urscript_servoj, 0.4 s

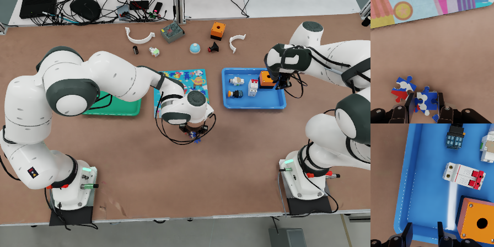R joints -36 -24 52 -157 30 137 -107, 370 -449 152, 0 0 -100, 99 14 0, 36. L joints -51 35 -21 -116 23 146 -79, 188 -34 14, 0 1 -100, -16 -99 -1, 34. Camera -233 9 1076, 41 0 -91, -4 -100 -1
servoj([-0.6362, -0.4205, 0.9089, -2.7417, 0.5181, 2.3981, -1.8697]) # right
rq_move(153) # right
servoj([-0.8894, 0.6192, -0.3644, -2.0182, 0.4046, 2.5525, -1.3783]) # left
rq_move(157) # left

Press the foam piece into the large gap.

rq_move(152) # right
servoj([-0.8897, 0.6196, -0.3630, -2.0211, 0.4047, 2.5629, -1.3785]) # left
rq_move(159) # left
